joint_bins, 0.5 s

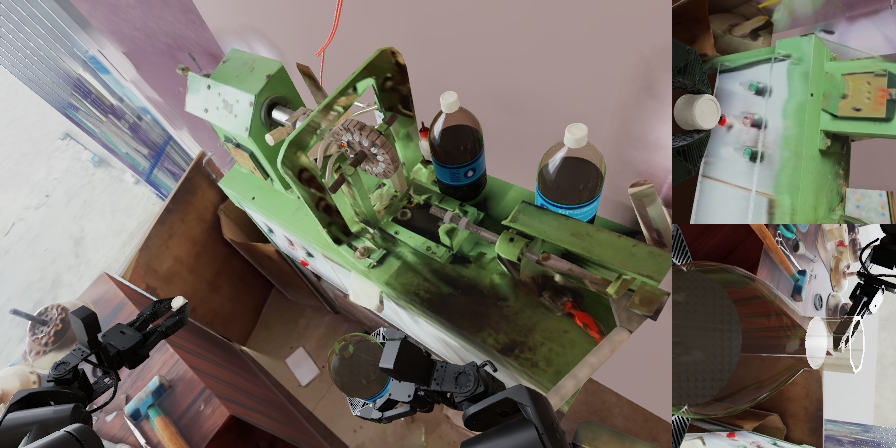R joints -16 -18 46 -104 1 22 58, 293 161 185, -16 88 -44, 98 17 0, 86. L joints 45 13 52 -108 27 14 -40, 243 579 178, 88 4 -48, 4 -100 1, 29. Camera 210 -136 961, 34 49 -80, 49 -82 -30

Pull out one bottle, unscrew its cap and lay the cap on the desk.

116 128 140 138 120 121 128 122 105 128 141 178 137 134 176 0
